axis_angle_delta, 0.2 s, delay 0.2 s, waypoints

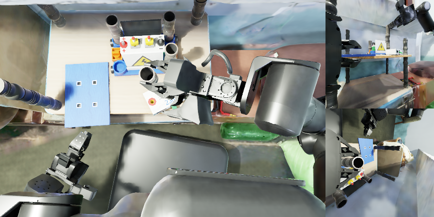R 330 99 231, 30 83 -47, 95 -22 22, 37. L 173 322 11, 90 -44 1, 2 3 -100, 35. Camera 168 55 730, 16 1 -99, 5 -100 0

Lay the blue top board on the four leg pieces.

right position: 2.6 9.1 -2.0; rotation: 0.48 0.87 0.11 5.3; gripper: 2.5
left position: 0.3 1.8 -0.4; rotation: -0.74 0.67 0.03 1.8; gripper: 3.4
